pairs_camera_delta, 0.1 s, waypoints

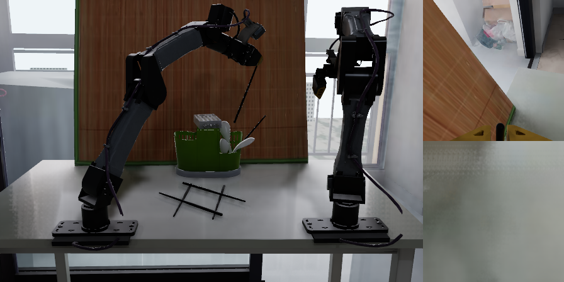R 372 -136 1234, -3 75 66, 100 1 2, 93. L 150 -261 1329, 81 21 55, 41 46 -79, 5. Camera 483, 0 -97 -26

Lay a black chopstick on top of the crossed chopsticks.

R: position x=+0 y=+0 z=+0 | L: position x=+2 y=+1 z=-53 rotation rx=-2.0 ry=-1.6 rz=+3.0 grip=-5
